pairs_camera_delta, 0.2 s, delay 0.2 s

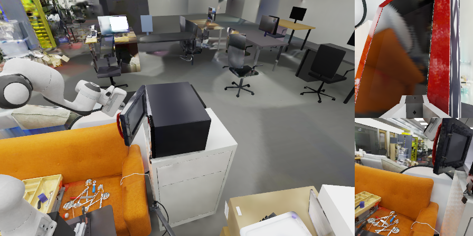R -326 -62 1111, 81 43 39, 58 -67 -47, 0. Camera 891, 0 -79 -62

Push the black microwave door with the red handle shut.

position x=+65 y=+12 z=-7 rotation rx=+0.6 ry=+0.1 rz=-0.7
